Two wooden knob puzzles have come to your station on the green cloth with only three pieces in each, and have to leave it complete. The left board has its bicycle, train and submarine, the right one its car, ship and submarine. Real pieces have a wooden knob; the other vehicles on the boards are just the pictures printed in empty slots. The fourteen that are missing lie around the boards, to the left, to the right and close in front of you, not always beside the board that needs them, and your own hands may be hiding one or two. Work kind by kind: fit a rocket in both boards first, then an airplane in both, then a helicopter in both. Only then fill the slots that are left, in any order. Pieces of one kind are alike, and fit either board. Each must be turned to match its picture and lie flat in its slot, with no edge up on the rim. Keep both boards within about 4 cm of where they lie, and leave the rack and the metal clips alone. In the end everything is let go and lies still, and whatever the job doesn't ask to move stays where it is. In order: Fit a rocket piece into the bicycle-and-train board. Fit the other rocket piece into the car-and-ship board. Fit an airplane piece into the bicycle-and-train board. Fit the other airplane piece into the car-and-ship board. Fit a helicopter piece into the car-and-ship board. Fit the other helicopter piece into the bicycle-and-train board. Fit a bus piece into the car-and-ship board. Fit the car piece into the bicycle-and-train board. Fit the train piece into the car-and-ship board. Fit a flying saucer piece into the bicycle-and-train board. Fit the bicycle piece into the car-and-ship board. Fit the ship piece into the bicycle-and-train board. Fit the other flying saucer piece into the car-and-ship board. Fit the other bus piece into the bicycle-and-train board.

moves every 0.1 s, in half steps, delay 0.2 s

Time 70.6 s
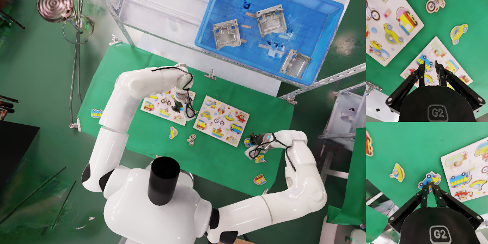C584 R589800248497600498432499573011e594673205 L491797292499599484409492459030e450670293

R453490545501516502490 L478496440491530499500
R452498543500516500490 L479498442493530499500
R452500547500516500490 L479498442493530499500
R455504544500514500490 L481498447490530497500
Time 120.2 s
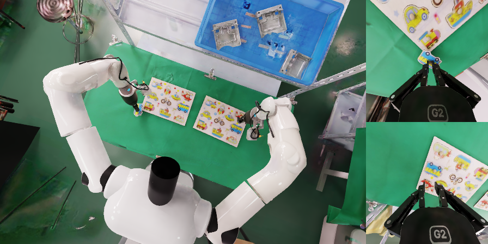C584 R576791275499600497400499502030e578667233 L428797295500597477547479414010e398662292

R518494491 L564500504504536488490
R517496493 L567500506504536488490
R516496491 L567500506506538487490
R518494491 L565502506506536489490
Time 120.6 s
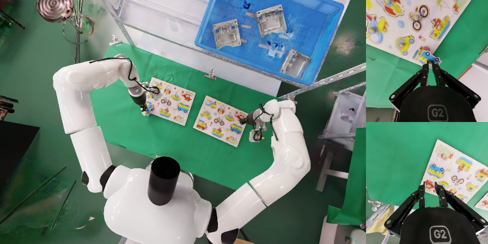C584 R579790273499600497400499502030e581666230 L441797295503597478521478405010e405664294

R518494491 L565502506507538491490
R516494491 L565500506509538490490
R515494490502500499500 L565500506510538492490
R517494489 L565500506510538494490
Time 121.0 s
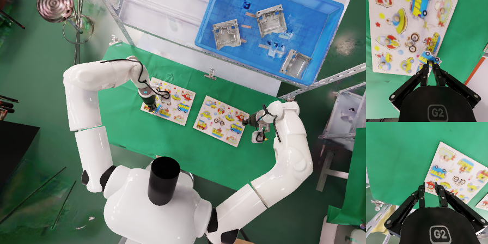C584 R581789272499600498400499502030e582666228 L454797296505598481493481402010e412664296

R518496491 L569500505513538495490
R519496493 L566500504513538495490
R516494491 L565500506514538497490
R518494491 L566500510514538499490
